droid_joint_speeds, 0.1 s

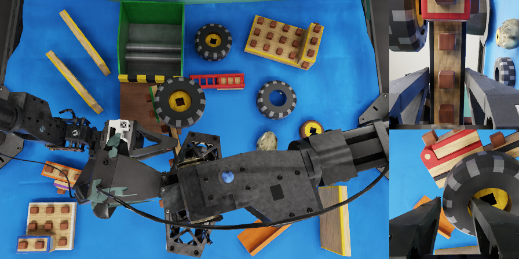R joints 15 28 -33 0 94 24, -129 3 203, 0 2 -100, 99 -16 0, 24. L joints -7 14 59 -2 -73 92, -45 47 140, -9 -100 1, 2 -1 -100, 31. Camera -134 11 681, 21 -2 -98, 1 -100 2

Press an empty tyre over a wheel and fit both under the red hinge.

[0.00, -0.02, 0.01, 0.00, 0.01, 0.00, 0.81, 0.01, -0.01, -0.01, 0.01, 0.01, -0.01, 0.71]
